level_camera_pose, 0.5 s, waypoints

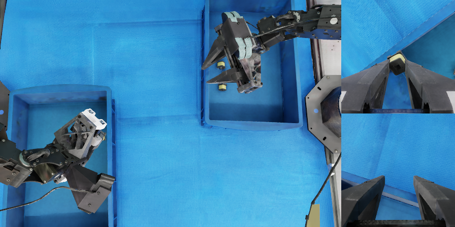R 111 659 231, -70 67 -24, -29 4 95, 30. L -129 665 87, 38 86 34, -55 51 -66, 14. Camera 802, 4 98 21, 100 -4 0
R528665308430567476471504595030 L468666272538586534445551434014

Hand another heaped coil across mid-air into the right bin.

R512655300417534455453502588031 L486653283569557544453582467000
